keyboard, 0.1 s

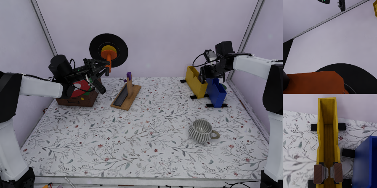R 341 496 726, -11 74 67, 99 0 17, 63. L -156 355 614, 93 -13 35, -5 88 46, 20. Camera 654, -1 65 76, 100 2 0

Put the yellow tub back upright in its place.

R> a1 f6 w4 L> x20
